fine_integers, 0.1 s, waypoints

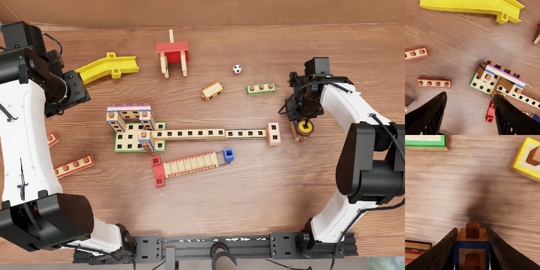R 394 -264 38, 19 4 -98, 13 -99 -1, 31. L 351 344 248, 27 5 -96, 40 -92 6, 57. Camera 27 32 872, 34 0 -94, -2 -100 -1
39388,-26414,3818,-30967,-1975,-2985,3125,35068,34387,24848,30384,6411,4393,5683

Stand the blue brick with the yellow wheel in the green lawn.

41460,-24586,9933,-30947,-2137,-4048,0,35661,30254,28364,26485,9607,8204,6451
